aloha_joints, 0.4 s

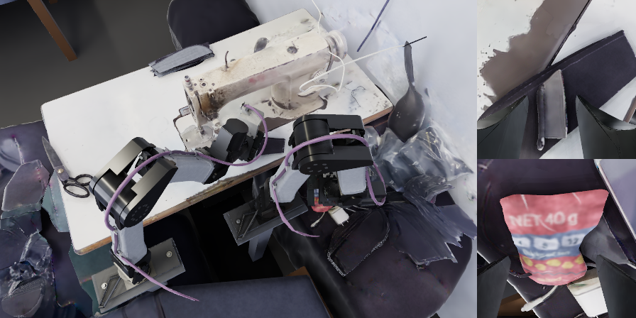R joints -113 98 27 -19 -32 -90, -21 -393 -69, 49 -21 -85, -40 -92 0, 86. L joints -67 109 51 26 -7 -4, 203 -238 36, 44 -73 -52, -85 -52 0, 47. Camera -203 -9 857, 40 -19 -90, -44 -90 -1
[-1.173, 1.897, 0.885, 0.458, -0.121, -0.075, 0.54, -1.980, 1.714, 0.475, -0.330, -0.563, -1.567, 0.99]

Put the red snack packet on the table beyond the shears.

[-1.173, 1.897, 0.885, 0.458, -0.121, -0.075, 0.54, -1.981, 1.722, 0.476, -0.322, -0.582, -1.579, 1.00]
